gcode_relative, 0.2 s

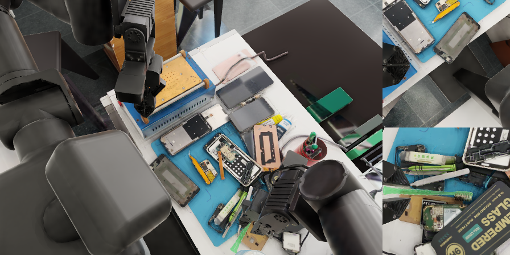R 286 -166 56, -17 -8 -98, 44 -90 0, 18. L 203 201 174, -20 -15 -97, -79 61 7, 0. Camera 136 -122 791, 21 33 -92, 85 -53 0

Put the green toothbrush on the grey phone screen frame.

T1 G91 G1 X-0.2 Y0.1 Z-0.3 A0.0 B0.0 C0.0 S18.0
T2 G91 G1 X0.6 Y2.0 Z0.9
